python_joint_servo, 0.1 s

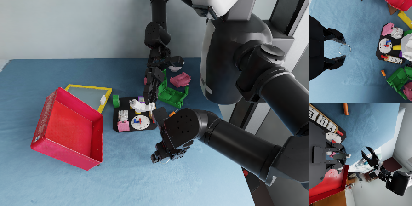R joints -117 -38 138 -134 -24 6 -13, 333 94 151, 20 86 -47, 52 31 79, 18. L joints 77 81 64 -144 38 55 -40, 273 289 34, 8 -33 -94, -94 -34 3, 51. Camera 315 703 724, -1 -73 -68, -100 1 0
right.servo_j([-2.049, -0.670, 2.403, -2.336, -0.414, 0.100, -0.221])
right.gripper.move(0.018)
left.servo_j([1.346, 1.415, 1.111, -2.518, 0.666, 0.957, -0.701])
left.gripper.move(0.051)

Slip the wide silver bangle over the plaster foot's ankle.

right.gripper.move(0.000)
left.servo_j([1.389, 1.545, 1.215, -2.355, 0.727, 0.899, -0.823])
left.gripper.move(0.040)
